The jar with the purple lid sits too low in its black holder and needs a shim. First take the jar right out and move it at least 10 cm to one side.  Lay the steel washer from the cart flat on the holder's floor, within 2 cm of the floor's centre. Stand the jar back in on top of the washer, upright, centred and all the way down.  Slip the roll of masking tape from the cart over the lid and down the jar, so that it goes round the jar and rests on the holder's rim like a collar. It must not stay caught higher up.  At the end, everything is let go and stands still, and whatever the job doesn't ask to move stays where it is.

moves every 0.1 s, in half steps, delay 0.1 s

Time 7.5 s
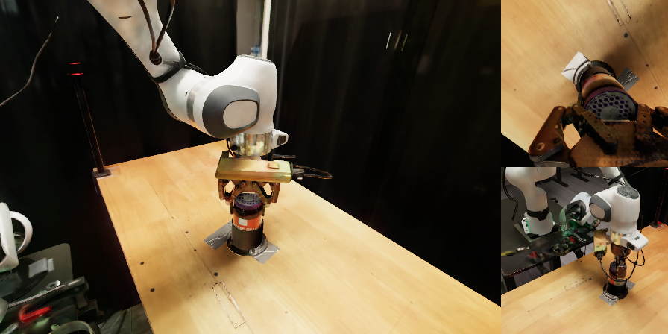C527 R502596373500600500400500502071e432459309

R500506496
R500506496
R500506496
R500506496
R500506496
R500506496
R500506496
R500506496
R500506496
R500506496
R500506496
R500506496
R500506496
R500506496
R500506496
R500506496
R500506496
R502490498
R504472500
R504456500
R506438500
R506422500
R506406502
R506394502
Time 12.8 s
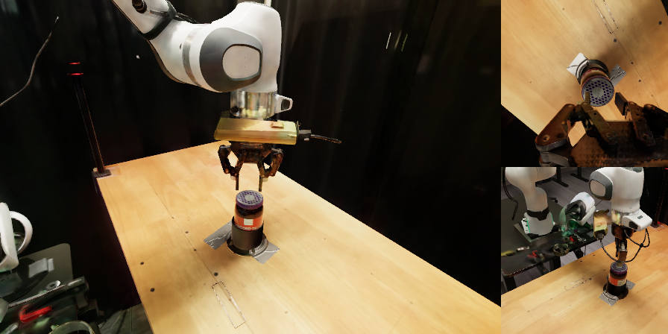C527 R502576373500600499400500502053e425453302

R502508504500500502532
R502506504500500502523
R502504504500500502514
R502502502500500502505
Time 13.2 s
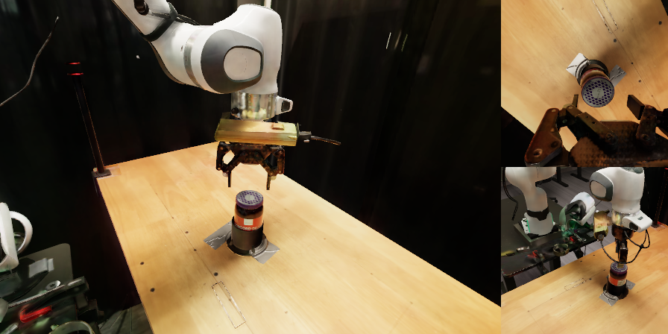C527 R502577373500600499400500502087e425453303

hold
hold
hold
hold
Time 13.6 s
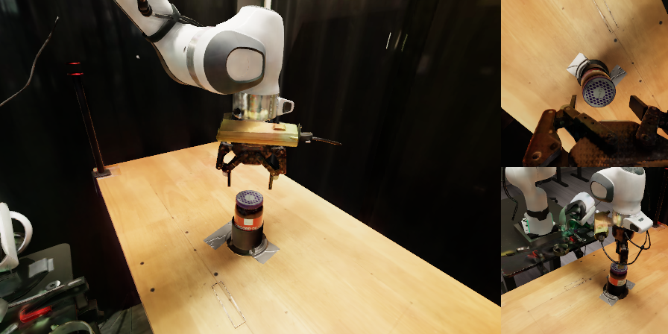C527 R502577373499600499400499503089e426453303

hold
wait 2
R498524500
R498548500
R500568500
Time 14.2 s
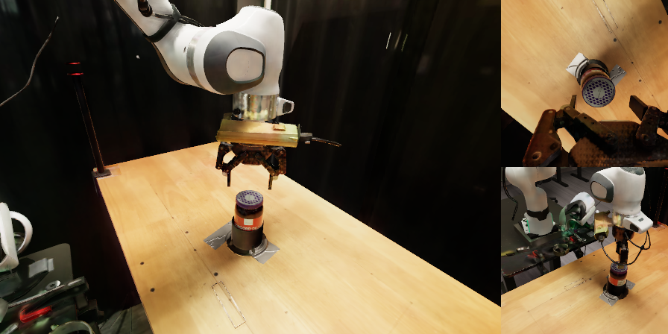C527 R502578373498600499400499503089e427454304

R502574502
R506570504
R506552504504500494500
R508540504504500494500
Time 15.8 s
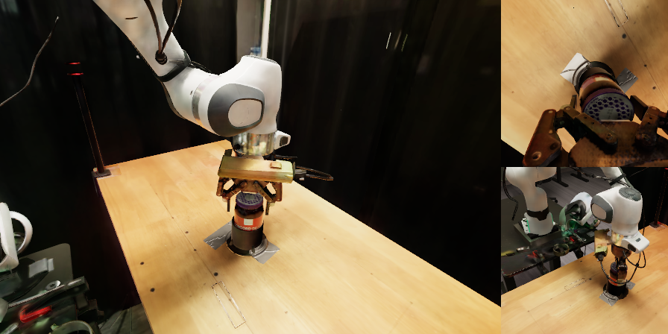C527 R502596373498600498400498503089e433460309

R500504498
hold
hold
R502496498
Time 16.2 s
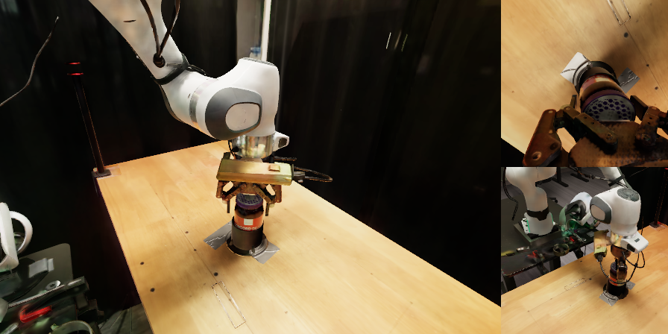C527 R502597373499600499400499503089e433460309

R502496498
hold
hold
hold
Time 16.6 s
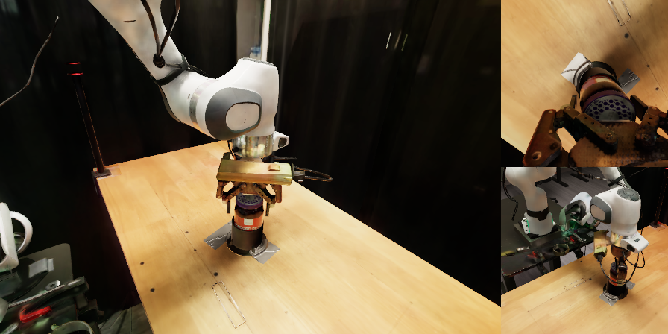C527 R502597373499600499400499503089e433460309

hold
R500496500500500500460
R500496500500500500460
R500496500500500500460
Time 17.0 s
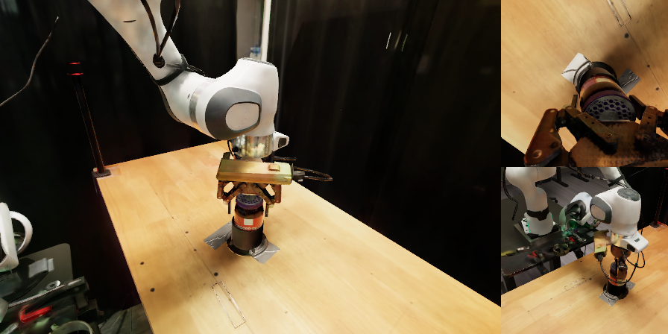C527 R502597373500600499400500503081e433460309

R498498500500500502460
R494508496500500502460
R496506498500500502460
R496506498500500502460
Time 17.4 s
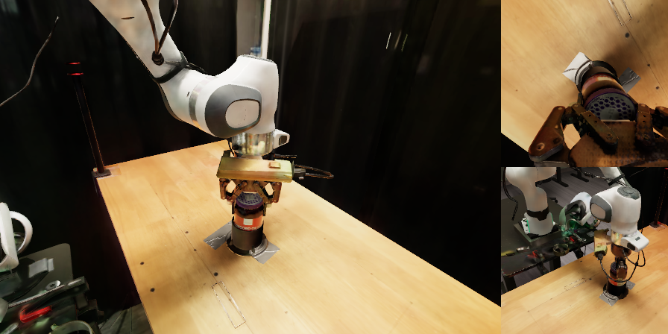C527 R503595373500600499400500503071e433460309

R496506498
R496506498
R496506498
R496506498
R496506498
R496506498
R496506498
R496506498
R496506498
R496506498
R496506498
R496506498
R496506498
R496506498
R496506498
R496506498
R496506498
R498490500
R498472500
R500456500
R500438502
R500422502
R504406506
R504394506
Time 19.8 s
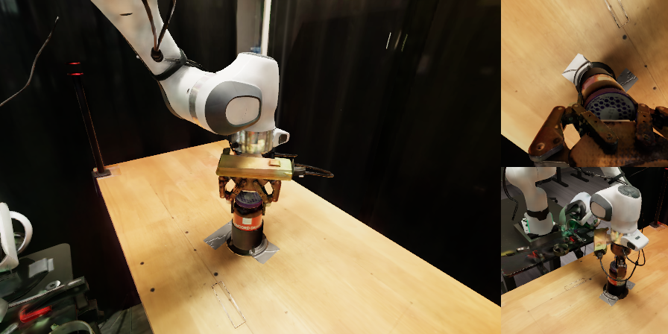C527 R502594373499600498400499503071e432459308

R504390506
R504392506
R502394506
R502414506
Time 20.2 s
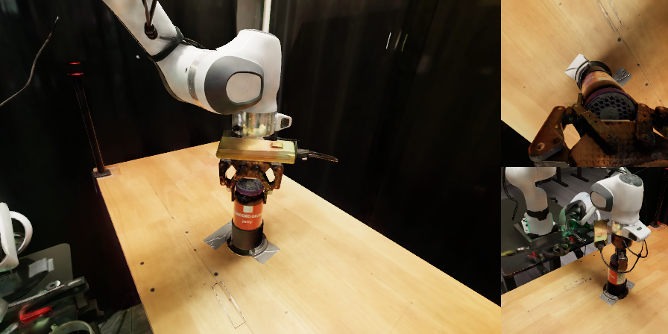C527 R502585373499600498400500503071e429456306

R502432506
R502448508
R502456508
R504462510
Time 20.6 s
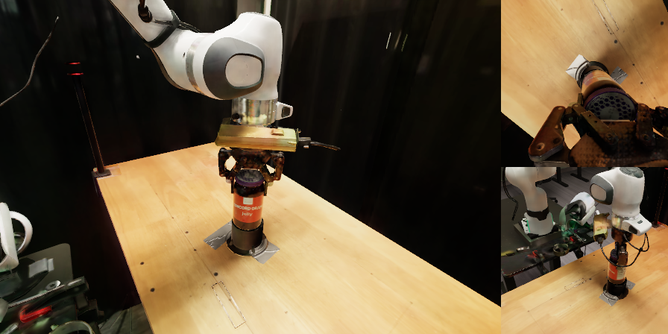C527 R502579372499600498400499503071e426454304

R504470510
R502482508
R502496504
R502504500
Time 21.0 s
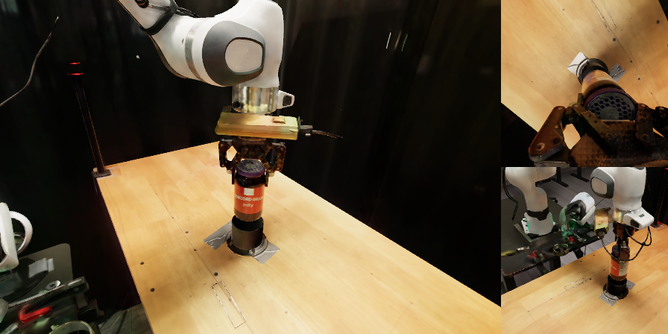C527 R502574374500600499400500504071e425452302

R502508498
R502508498
R502508500
R502508500
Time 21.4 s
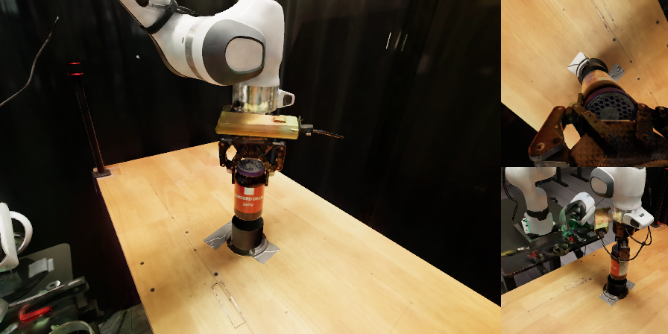C527 R502574373500600499400500503071e425452302

R500508502
R500506502
R502504502
hold
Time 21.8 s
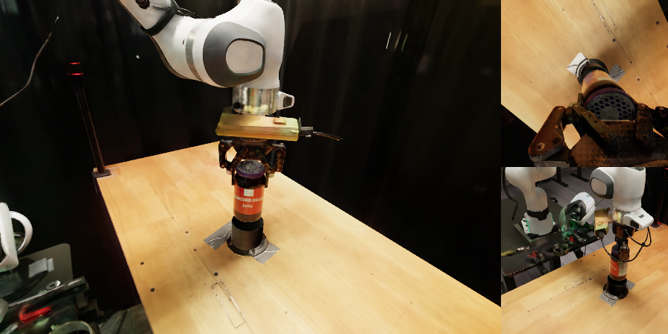C527 R502575373499600499400499503071e425453302

R504500502
R504498502
R504498502
R488496526
R474496548
R458494570
R447494584
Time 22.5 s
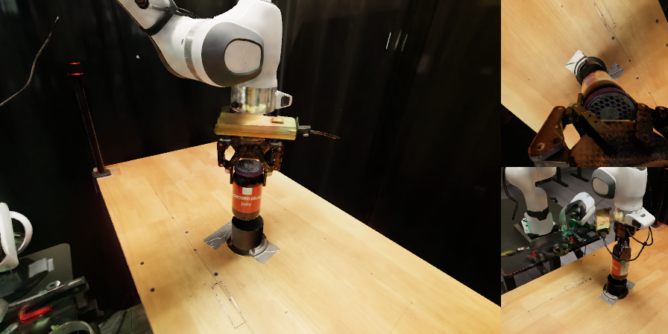C527 R500575376499600500400499502071e425453303

R451496578
R451498578
R453498576
R460498566496504500490
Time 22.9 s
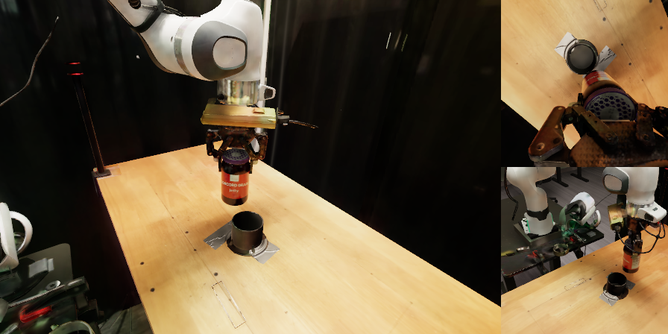C527 R492574388499600501400499501071e424454306

R460512566494504500490
R458524566494504500490
R466528554492504498490
R478554540492504498490
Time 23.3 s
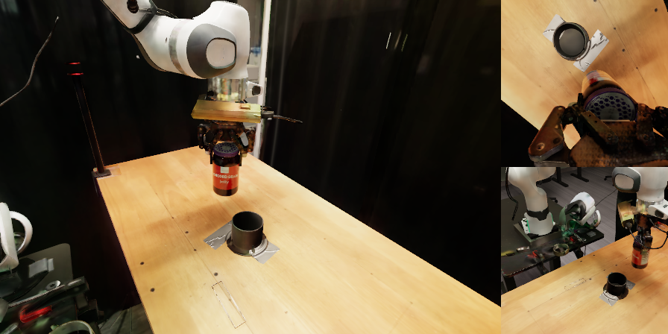C527 R485575398498600502400498501071e424455310

R490568524494504496490
R500570514494504496490
R508568510496504494490
R508560508496504494490
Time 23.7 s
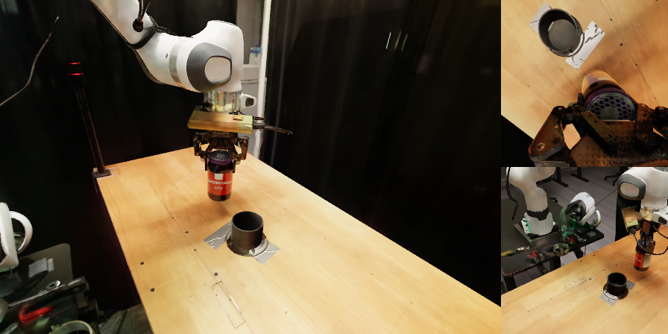C527 R482583401496600500400496501071e426459314

R510550508498504494490
R508540508498504494490
R508532506498502492490
R508522506498502492490
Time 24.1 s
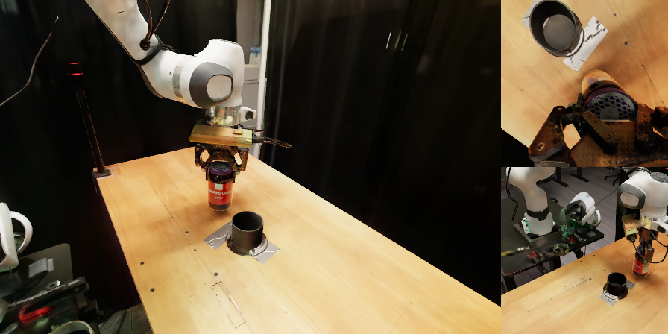C527 R482591402496600500400496501071e429462317

R508518504498502492490
R508518504498504494490
R508520504498504494490
R508522502498504494490
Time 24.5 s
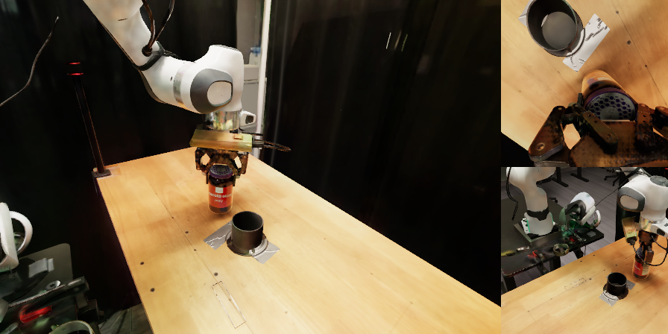C527 R482593402496600500400496501071e429463318

R508522502498502492490
R508518502498502492490
R508512502498502492490
R508508500498504494490
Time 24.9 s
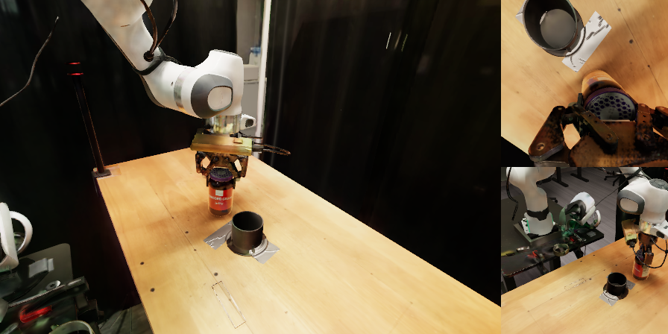C527 R482595402496600500400496501071e430464319

R508504500496504494490
R506504500496504494490
R506504502498502494490
R502504502
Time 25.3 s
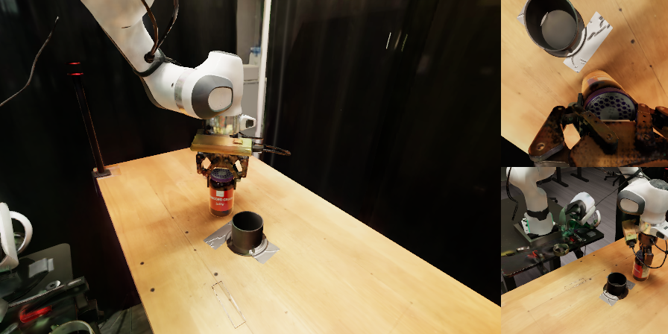C527 R483596402498600500400498502071e430465319

hold
hold
hold
R500500498500500500519
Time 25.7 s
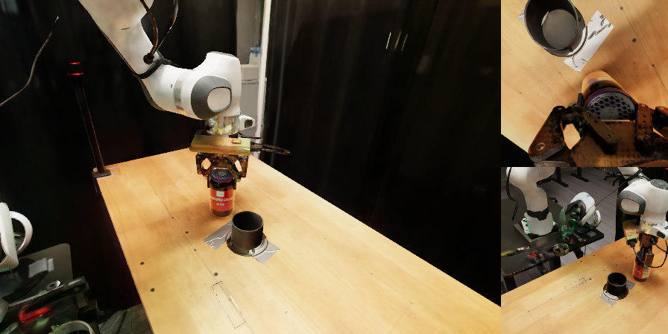C527 R483597403499600499400499503071e430465320

R500498498500500500519
R500500498500500500519
R496502494498500500512
R492508488
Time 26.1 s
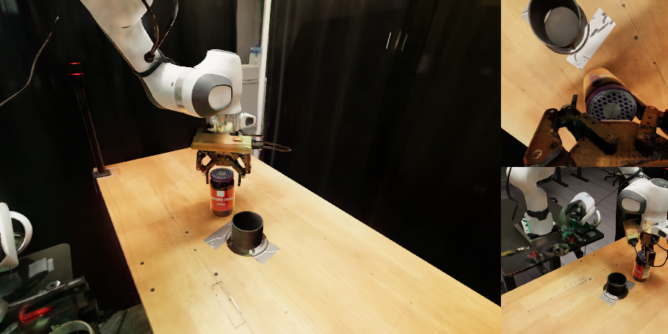C527 R484595404500600500400500503088e430465320

R492510488
R492510488
R492510490
R494506492
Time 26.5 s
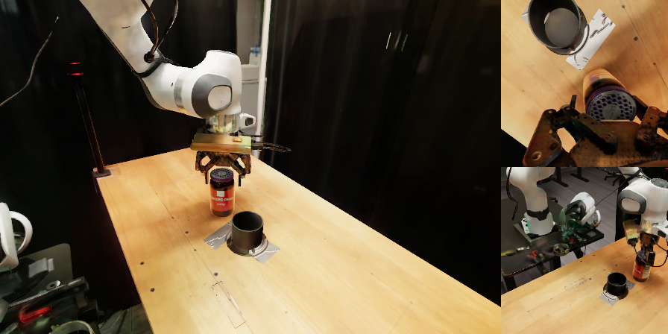C527 R484596403500600500400500503089e430465320

R496504496
hold
hold
R500474500
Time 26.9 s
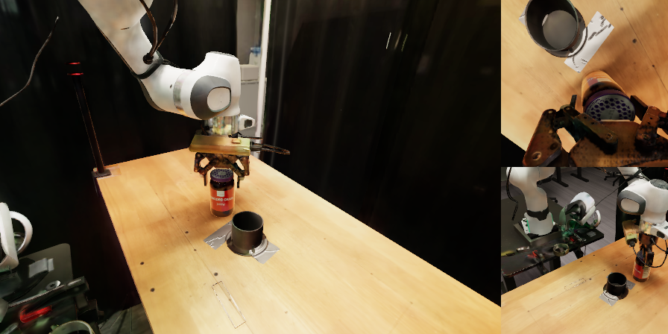C527 R483597402500600499400500503089e429464320

R500452500
R500418500
R500390500
R498384500
R496390500
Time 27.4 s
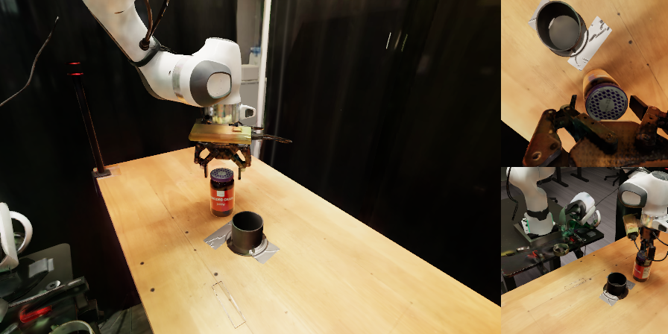C527 R484587402501600499400501503089e427461317

R492424500
R490458502
R490484504
R490498506502500506500
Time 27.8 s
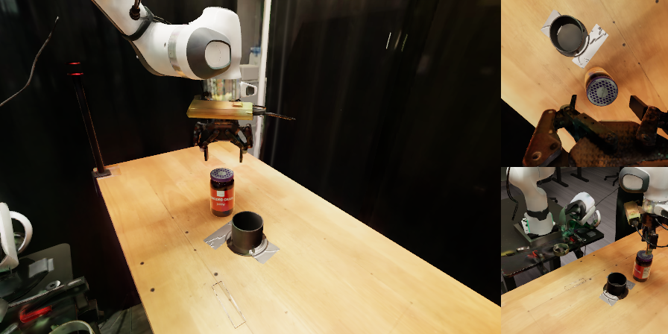C527 R484576402502600499400502503089e424457313

R490500506502500506500
R492500506502500506500
R494498506
R500498504
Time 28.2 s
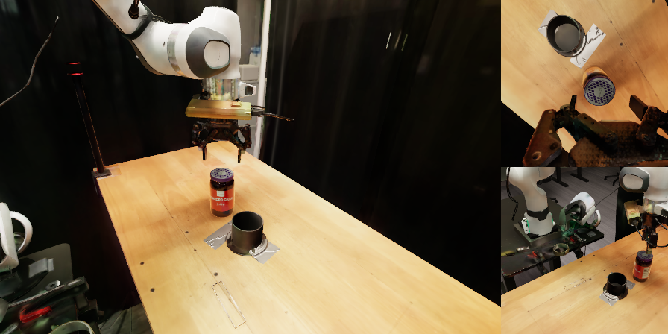C527 R483576402500600499400500504089e424457313

R504498502
R506498502
R506500502
hold
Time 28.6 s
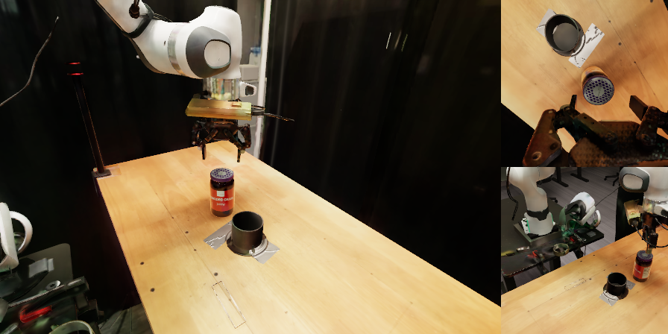C527 R483576402499600499400499504089e424457313

hold
hold
hold
hold
hold
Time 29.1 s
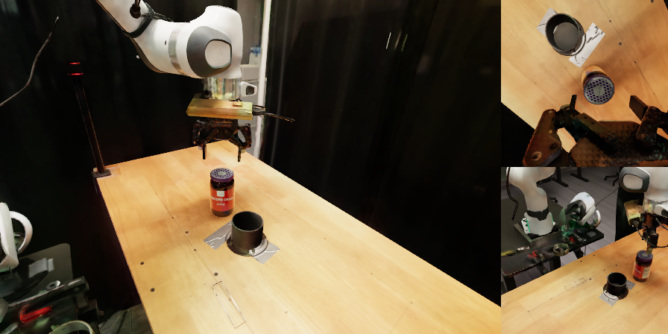C527 R483576402499600499400499503089e424457313

hold
hold
hold
hold
R476502480498486500460
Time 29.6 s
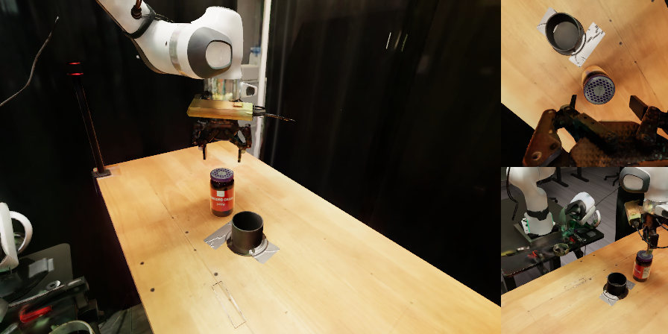C527 R483576403499600499400499503089e424457313

R452506462498474502460
R430510444498462502460
R417506427498458502460
R424498429500464500468
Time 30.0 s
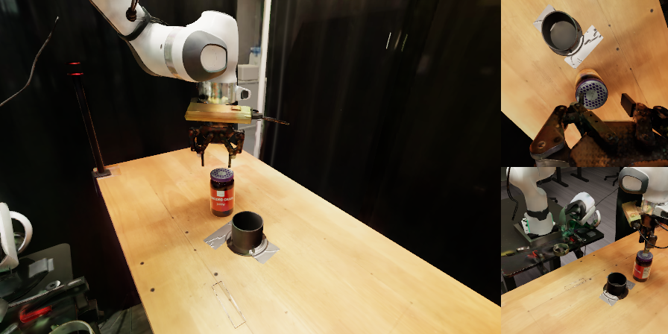C527 R478578400497600497401496490062e423456312

R425496427502464500478
R425496425504462498487
R432498432504466498500
R428500429504464498500
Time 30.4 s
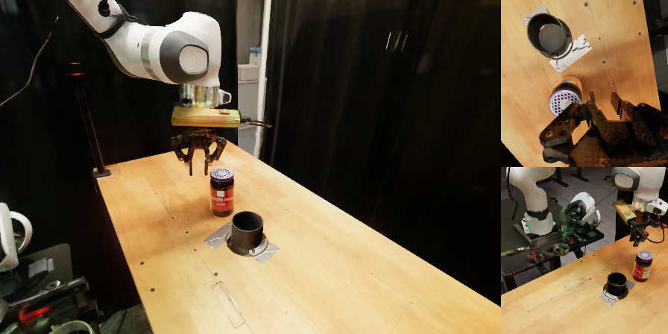C527 R467579392495600494404493471035e419452308

R427502427504462498500
R434502434504466498500
R430502430504464498500
R429502427504462498500
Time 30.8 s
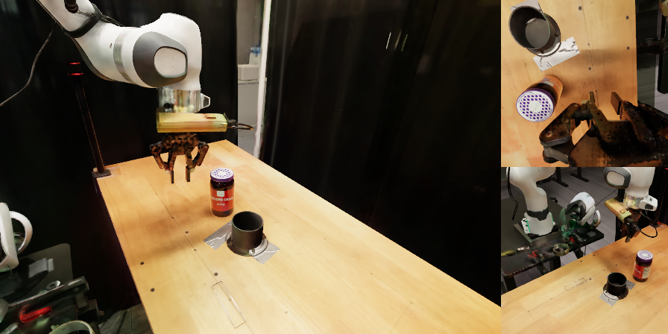C527 R457581384494599491412491454035e414449303

R434502434506466498500
R432502432506464498500
R428504429506462498500
R436502434506466498500
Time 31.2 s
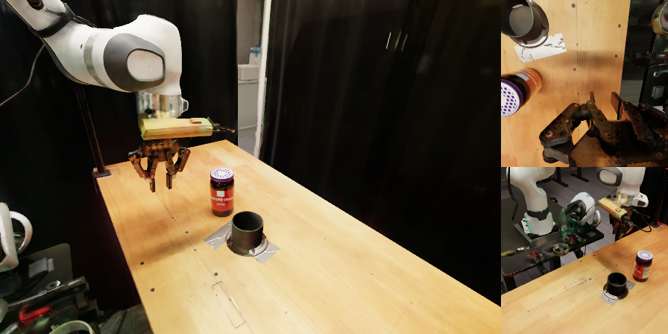C527 R448582376493599490422488438035e408446298

R430506434506464498500
R428510433506460498500
R436510442506466496500
R434518440506464496500
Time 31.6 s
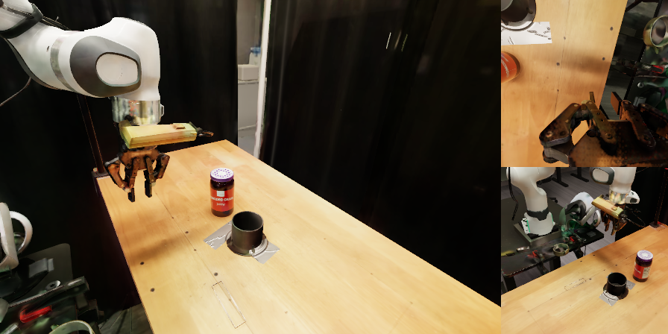C527 R438584369493599488436486425035e403444294

R430524440506460496500
R440522446506466498500
R438530446504464498500
R436534446506462498500
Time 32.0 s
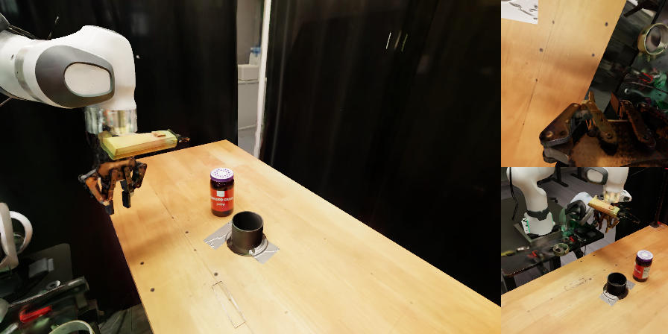C527 R429588362494599485451484414035e399443291

R444532454506466498500
R442540454506464498500
R440546454506462498500
R448544458506466498500
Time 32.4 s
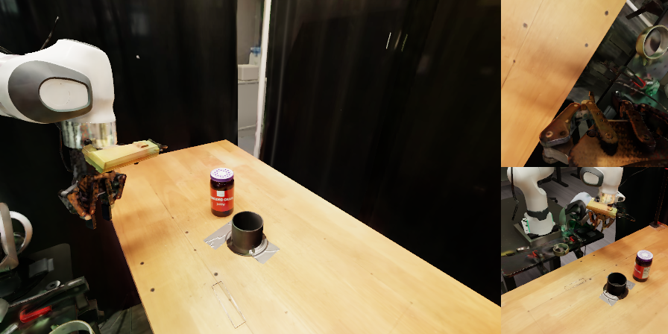C527 R420593356495599484468483407035e397443290

R444550456504464500500
R442558456504460500500
R450556462504464500500
R450566462508464498500
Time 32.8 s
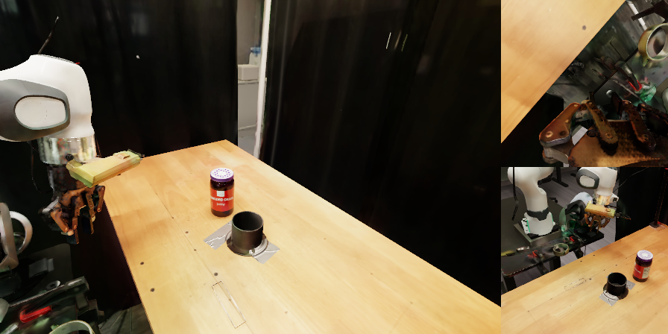C527 R411599351496598483485483403035e397443292

R450572464512466498500
R460562470512474498500
R464568470522486498500
R468568478530494498500
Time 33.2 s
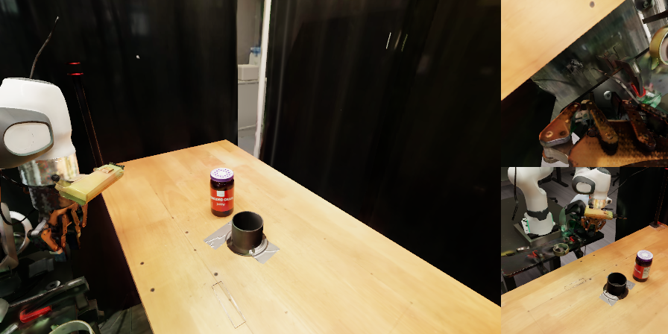C527 R406608347500599486502486401035e400445298

R472558478528500498500
R464542462520504504500e516526562
R458528456514504506500e498518546
R458514458508504506500
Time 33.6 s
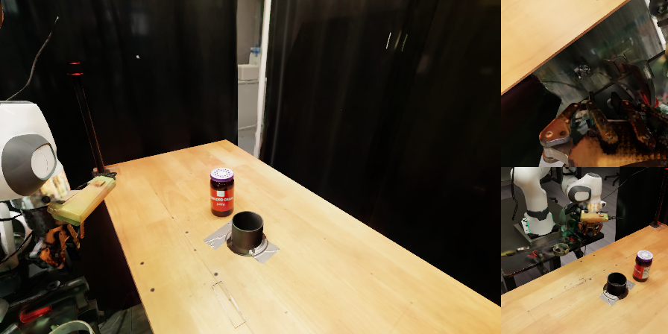C527 R406615345503600496505496400035e405448306

R458504464506504506500
R458498470506504506500
R458496470506504508500
R458496468506504508500
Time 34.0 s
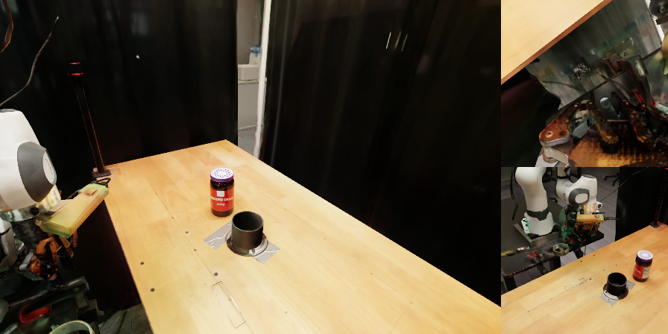C527 R404617341505600497505497400035e403449310

R460496472504504510500
R462502478504504510500e492508518
R464508482504504510500
R466512484504504510500
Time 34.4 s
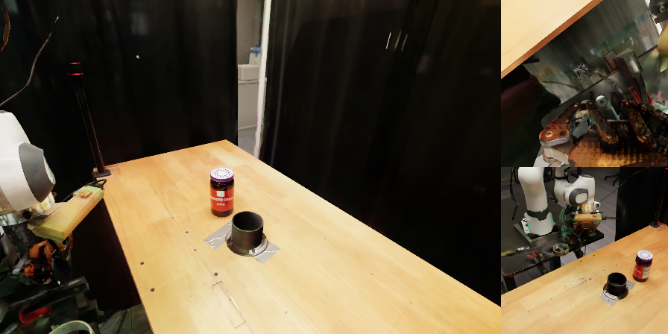C527 R403617339505600498504498400035e401450311

R468510488502504508500
R468508492502502508500e484514530
R470504492502502508500
R472498494504504510500
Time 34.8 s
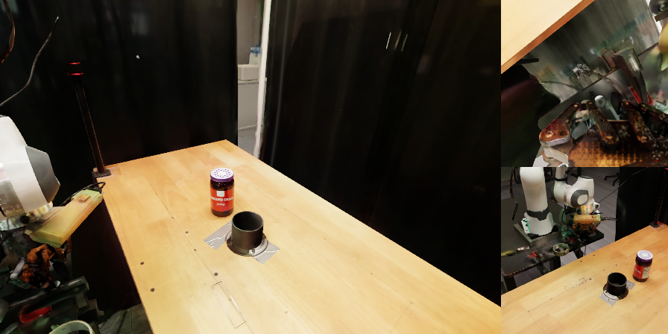C527 R403619338505600498504498400035e398451315

R472498492504504510500
R468496490502504510500
R472498490502502508500e502500498
R478498490500502506500
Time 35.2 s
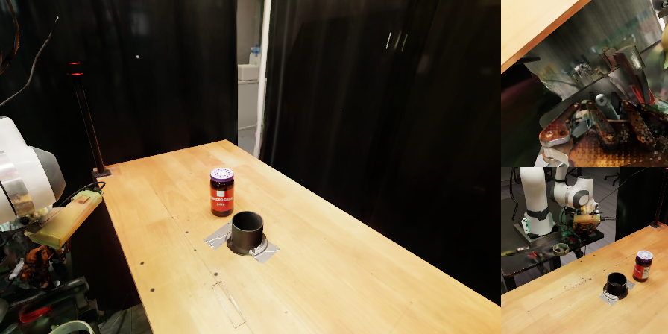C527 R402619339503600499503499400035e398452316

R486496492e508496494
R494496494
R498496498
R502496500
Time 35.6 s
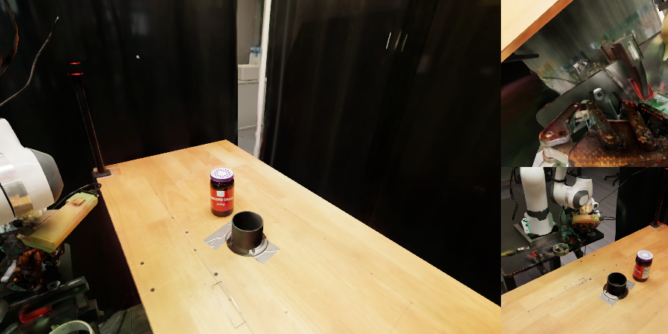C527 R399619337501600499503499400035e397453317

R504496502
R504496502
R502496504
R502496504
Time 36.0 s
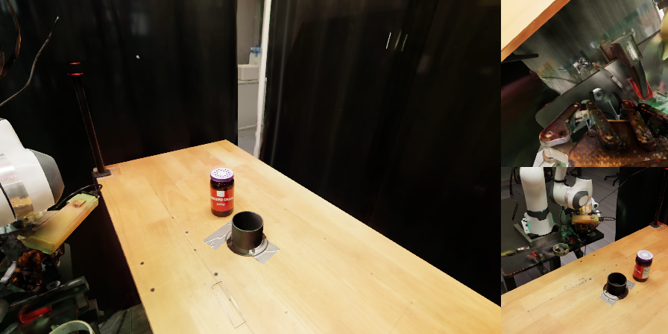C527 R399619337500600499502499400035e398453317

R502496502
R504498502
R504498498
R504500498
